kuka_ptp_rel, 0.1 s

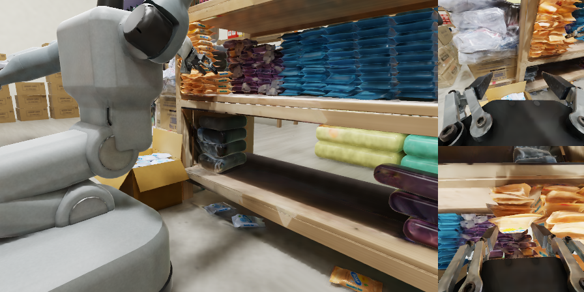R joints -93 -85 94 121 2 -27 -66, 458 40 666, 83 -4 -56, 5 100 0, 68. L joints 130 -54 -122 -121 -67 34 55, 299 445 672, 88 -37 -31, -38 -92 2, 101. Camera -402 -795 624, 72 66 -22, 68 -74 0

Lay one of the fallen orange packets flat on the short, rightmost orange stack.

R: PTP_REL {A1 -0.59, A2 0.36, A3 0.47, A4 -0.07, A5 -0.51, A6 0.05, A7 -0.60}
R: GRIP(81.0)
